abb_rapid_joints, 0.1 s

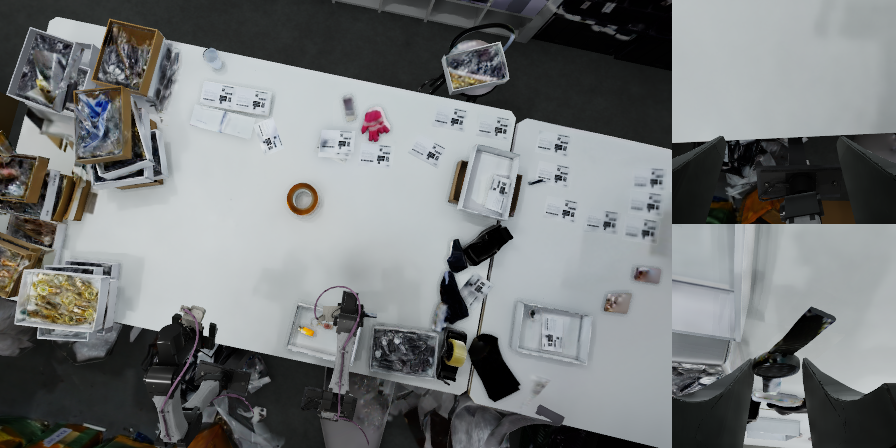R joints 4 121 100 -72 10 -98, 403 -264 78, -3 -17 -98, 98 21 -7, 37. L joints 11 86 111 -87 6 10, 280 272 307, 48 -2 -88, -2 -100 1, 87. Camera 658 -103 1503, 5 2 -100, 23 -97 0
T_ROB_R: MoveAbsJ [4.1,121.0,100.2,-72.0,9.6,-97.9], vmax, fine, tool0;
T_ROB_R: g_MoveTo 37.4;
T_ROB_L: MoveAbsJ [11.0,86.0,111.2,-87.0,6.4,10.3], vmax, fine, tool0;
T_ROB_L: g_MoveTo 87.0;

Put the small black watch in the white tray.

T_ROB_R: MoveAbsJ [9.5,111.4,92.3,-70.8,8.5,-90.4], vmax, fine, tool0;
T_ROB_R: g_MoveTo 0.0;
